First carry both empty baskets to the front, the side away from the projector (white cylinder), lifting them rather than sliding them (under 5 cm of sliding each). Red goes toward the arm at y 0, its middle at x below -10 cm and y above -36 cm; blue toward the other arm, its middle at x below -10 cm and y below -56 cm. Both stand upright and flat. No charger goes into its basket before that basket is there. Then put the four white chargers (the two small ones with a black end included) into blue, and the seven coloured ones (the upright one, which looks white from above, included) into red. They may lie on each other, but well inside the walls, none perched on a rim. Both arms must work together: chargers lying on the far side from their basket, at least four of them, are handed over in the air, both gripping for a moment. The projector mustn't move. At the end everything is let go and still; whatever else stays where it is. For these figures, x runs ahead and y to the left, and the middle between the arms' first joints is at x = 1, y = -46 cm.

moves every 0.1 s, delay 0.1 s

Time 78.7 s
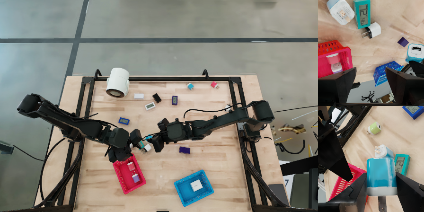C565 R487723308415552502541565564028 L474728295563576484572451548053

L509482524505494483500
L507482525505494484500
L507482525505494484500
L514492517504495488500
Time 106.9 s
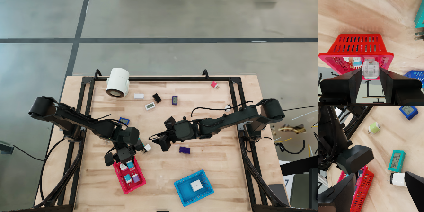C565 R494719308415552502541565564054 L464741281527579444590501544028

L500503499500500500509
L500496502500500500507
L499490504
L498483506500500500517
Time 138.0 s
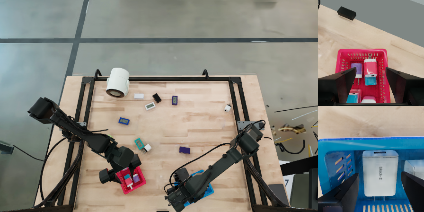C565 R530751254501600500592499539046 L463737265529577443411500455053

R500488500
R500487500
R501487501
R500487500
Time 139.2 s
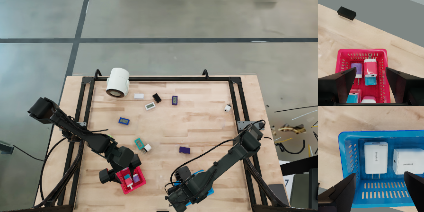C565 R531737254501600500592499539053 L463737265529577443411500455053

hold
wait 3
R498500503
R494498514500503500500
R490497529500505501500
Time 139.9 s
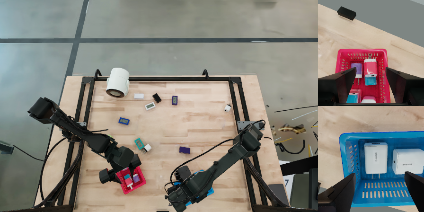C565 R530736255501600500593499538054 L463737265529577443411500455053

R487495545501508501500
R486495559502510501500
R488494571503512502500
R494495582503513502500
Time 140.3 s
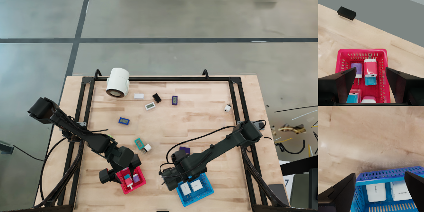C565 R525734275500600502596500526054 L463737265529577443411500455053

R502495589503515501500
R512497593503516501500
R523499594504517501500
R535501593504518500500
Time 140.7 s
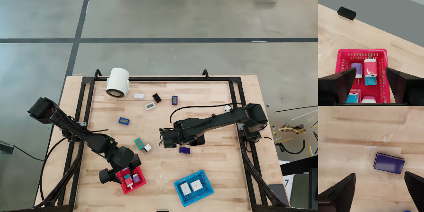C565 R527732311498600506600501505054 L463737265529577443411500455053

R546503587504519500500
R556505579504519499500
R563507569504519499500
R568510557504518498500
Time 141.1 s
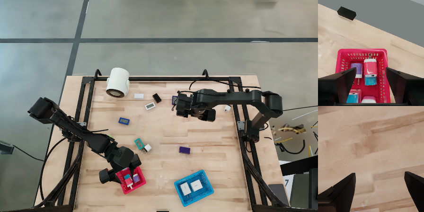C565 R546733345501599511598502479054 L463737265529577443411500455053

R570512545504518498500
R569514533503517498500
R565514522502516498500
R560515514502514497500
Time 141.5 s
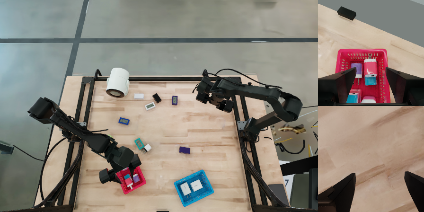C565 R574737362506599515590501456054 L463737265529577443411500455053

R553514507502513497500
R544513502502511498500
R535511499501509499500
R525509498500506499500
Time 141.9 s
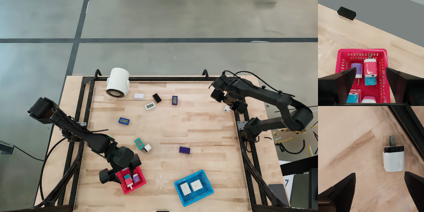C565 R594742364512598515581500441054 L463737265529577443411500455053

R514505498500503499500
R505502499
hold
hold
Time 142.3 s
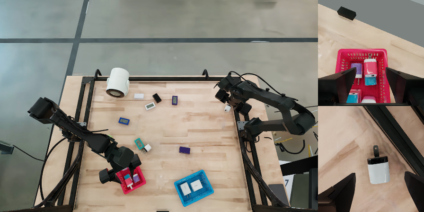C565 R599744364513598515578499438054 L463737265529577443411500455053

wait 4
R500505500500499500500
R500510500500497500500
R501513500500496500500
R501512501500496500500
R500512501500496500500
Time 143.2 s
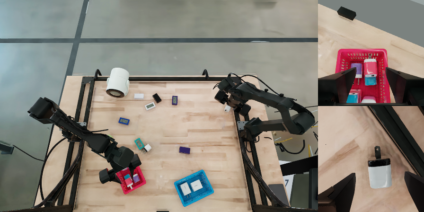C565 R599747364512598516581499441054 L463737265529577443411500455053

R500513500500496500500
R500512500500496500500
R500511500500496500500
R500508500
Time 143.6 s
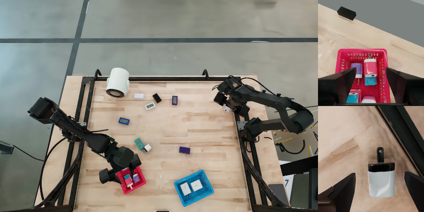C565 R599752364511598517584500445054 L463737265529577443411500455053

R500504500500499500460
R500502500499500500460
R501501499499500500460
R500500500500500500473
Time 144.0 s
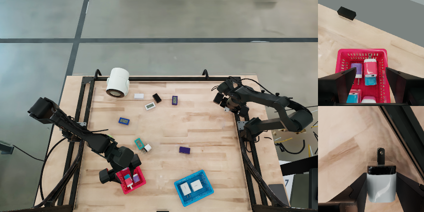C565 R599754364511598517585500447028 L463737265529577443411500455053

R499496499500500500473
R499492498500500500473
R499489498
R499489498
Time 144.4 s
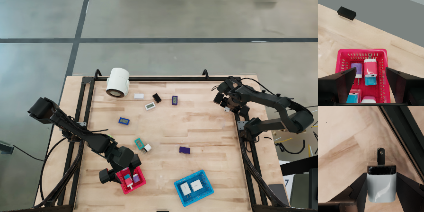C565 R599752363511598517585499447028 L463737265529577443411500455053

R498489499
R498489499
R499489498
R499489499
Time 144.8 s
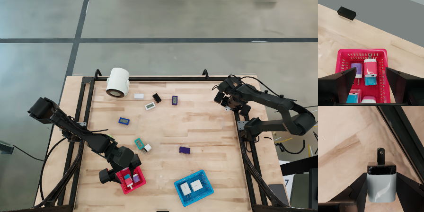C565 R598748363511598517585499447028 L463737265529577443411500455053

R499493500
R499498500
hold
hold
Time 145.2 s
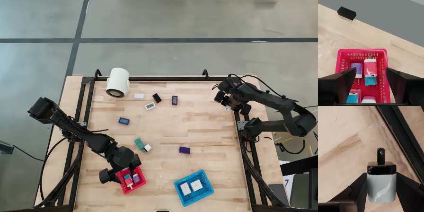C565 R598746362511598517585499447028 L463737265529577443411500455053

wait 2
R498499501500499500490
R492498501500495500490
R483495502500489500490
R474494501500483500490
R465492500501478501490
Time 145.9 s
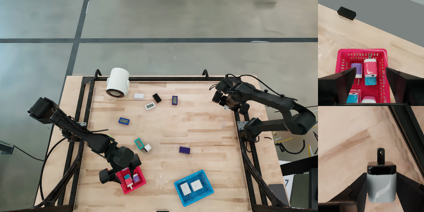C565 R594744362510598518590499456028 L463737265529577443411500455053

R457491496501474501490
R450490491501470501490
R443489485502466501490
R439489476502463501490
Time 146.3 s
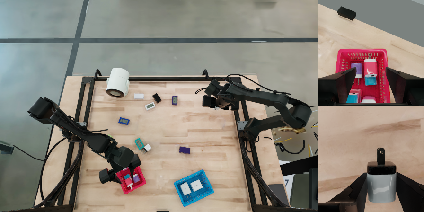C565 R576741360501598521600501492028 L463737265529577443411500455053

R436489466502461501490
R436490455502460501490
R438490445502458501490
R442491435502457502490
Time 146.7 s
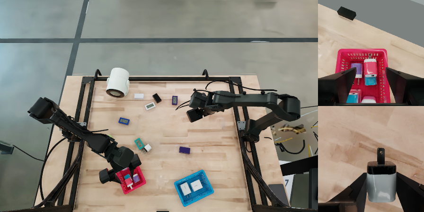C565 R552737344488597520589502545029 L463737265529577443411500455053

R448492426502457502490
R457493418502458502490
R466494412502459502490
R476495409502460503490
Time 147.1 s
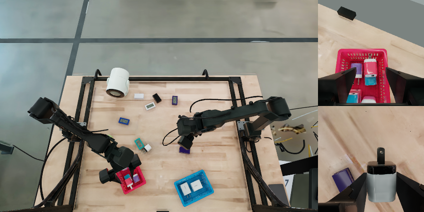C565 R533735314476596511548502588029 L463737265529577443411500455053

R486496410502462503490
R496498413502465503490
R503499420501468503490
R509499428501472503490
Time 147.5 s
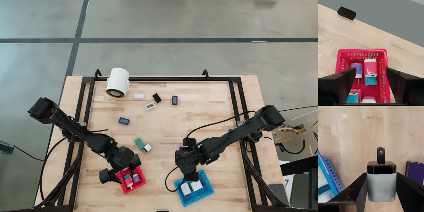C565 R529734279469595499498501600029 L463737265529577443411500455053

R512499438501476502490
R512500449501480502490
R510500464500486501490
R507500479500492501490
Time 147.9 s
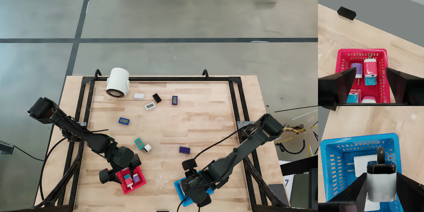C565 R534734256469594490466499594029 L463737265529577443411500455053

R502499491
R500500498
hold
hold
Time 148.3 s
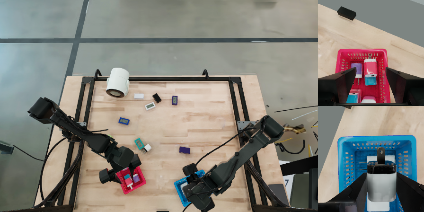C565 R535734253469594488462499592029 L463737265529577443411500455053

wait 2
R499505499
R500510499
R500513500
R501513500
R500513500
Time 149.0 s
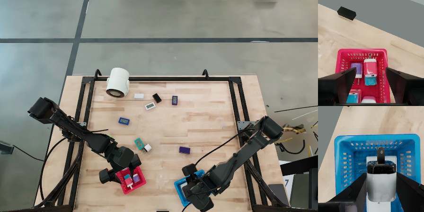C565 R535738253468594488462499593029 L463737265529577443411500455053

R500513501
R500513500
R500513500
R500513500
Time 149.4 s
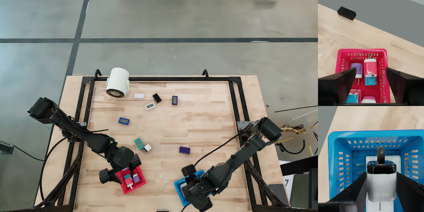C565 R535743253468594488462499592029 L463737265529577443411500455053

R500513500
R500508500
R500503500500500500514
R501502501500500499509
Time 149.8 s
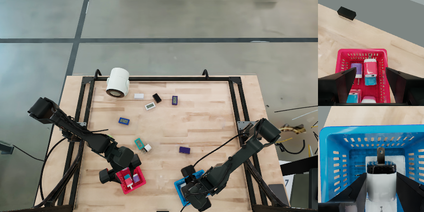C565 R535746253469594488462499592029 L463737265529577443411500455053

R501496501500500500508
R501490500
R500487500
R500486500
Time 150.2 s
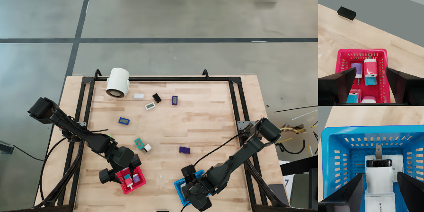C565 R535744253469594488462499592037 L463737265529577443411500455053

R500487500
R500487501
R500487501500500500517
R500486500500500500517
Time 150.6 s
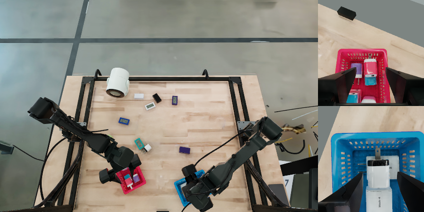C565 R535739253469594488462499592040 L463737265529577443411500455053

R500491500500500500511
R500497500
hold
hold
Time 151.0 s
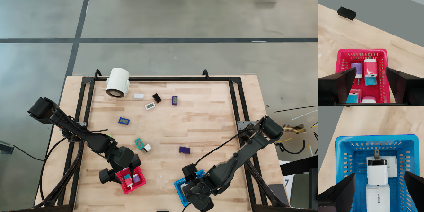C565 R535736253469594488462499593053 L463737265529577443411500455053

L500499514505504496500
L502496528510507491500
L501495536513510490500
L499496536514510491500
L497495535513511491500
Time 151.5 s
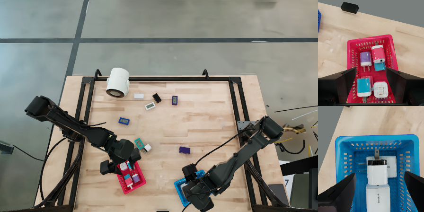C565 R535736253469594488462499593053 L463735276531580449407514465053

L495495535513511492500
L493496536514511493500
L491496535514511494500
L489498534514512495500
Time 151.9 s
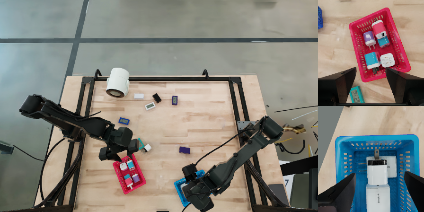C565 R535736253469594488462499593053 L462733290533585459406529484053

L487500533514513497500
L484507531513513501500
L483512529512513504500
L481515528511513507500
